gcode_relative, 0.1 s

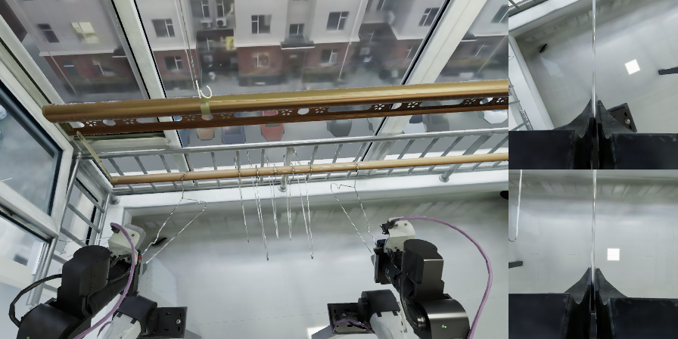R 117 -303 195, 76 5 -65, 6 -100 0, 3. L 97 274 240, 71 -26 -66, -34 -94 0, 3. Camera -105 12 961, 55 -1 -84, -2 -100 0

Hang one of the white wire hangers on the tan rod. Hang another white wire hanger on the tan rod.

T1 G91 G1 X3.8 Y-0.1 Z-11.8 A0.0 B0.0 C0.0 S0.0
T2 G91 G1 X2.4 Y-0.9 Z-14.0 A-0.1 B-0.2 C0.1 S0.0
